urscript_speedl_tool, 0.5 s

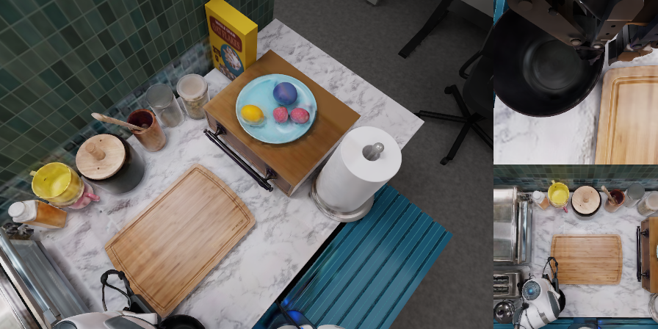R -245 890 -145, 13 99 -10, -78 17 61, 17. Camera 943, 0 93 35, 100 0 0

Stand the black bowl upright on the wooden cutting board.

speedl(in_tool([-0.006, -0.006, -0.074, 0.01, 0.01, 0.00]), a=5)
rq_move(255)
